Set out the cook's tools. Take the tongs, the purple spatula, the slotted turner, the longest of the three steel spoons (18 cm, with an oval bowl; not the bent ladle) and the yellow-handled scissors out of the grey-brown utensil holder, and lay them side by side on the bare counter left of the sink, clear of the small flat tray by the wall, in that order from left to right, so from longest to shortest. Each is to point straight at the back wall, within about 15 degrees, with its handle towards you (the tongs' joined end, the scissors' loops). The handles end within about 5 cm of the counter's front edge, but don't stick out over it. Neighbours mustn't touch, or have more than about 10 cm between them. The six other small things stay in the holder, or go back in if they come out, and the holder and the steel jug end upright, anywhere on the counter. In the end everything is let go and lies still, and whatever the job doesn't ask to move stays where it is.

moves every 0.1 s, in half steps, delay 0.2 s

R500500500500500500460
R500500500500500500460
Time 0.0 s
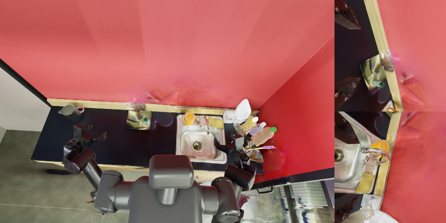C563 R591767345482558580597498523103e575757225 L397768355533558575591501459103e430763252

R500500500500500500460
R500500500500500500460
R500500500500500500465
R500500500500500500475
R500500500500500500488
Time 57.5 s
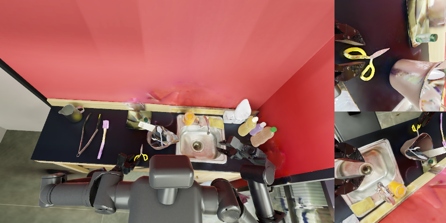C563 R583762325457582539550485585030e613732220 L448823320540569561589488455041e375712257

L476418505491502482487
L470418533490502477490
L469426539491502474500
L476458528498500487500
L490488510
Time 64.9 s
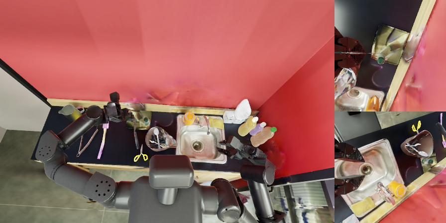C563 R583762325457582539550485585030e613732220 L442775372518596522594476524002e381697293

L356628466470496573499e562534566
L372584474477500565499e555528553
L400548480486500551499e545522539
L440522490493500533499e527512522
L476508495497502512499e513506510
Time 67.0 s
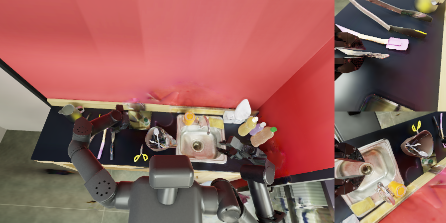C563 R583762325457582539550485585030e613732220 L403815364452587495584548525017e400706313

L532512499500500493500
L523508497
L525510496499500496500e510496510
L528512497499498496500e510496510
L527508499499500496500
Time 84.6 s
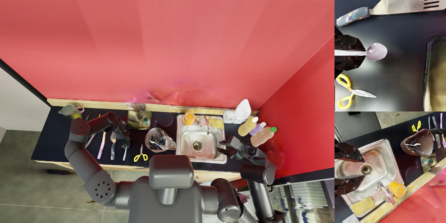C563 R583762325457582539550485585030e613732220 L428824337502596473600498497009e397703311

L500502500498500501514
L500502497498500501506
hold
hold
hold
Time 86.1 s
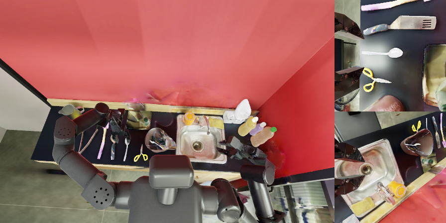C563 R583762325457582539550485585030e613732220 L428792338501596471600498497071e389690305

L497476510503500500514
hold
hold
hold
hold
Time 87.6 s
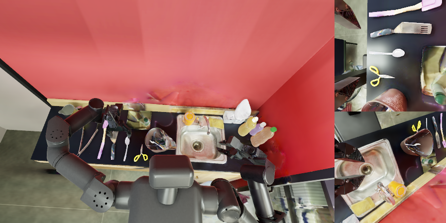C563 R583762325457582539550485585030e613732220 L428780339501596472600498497103e387684303

done
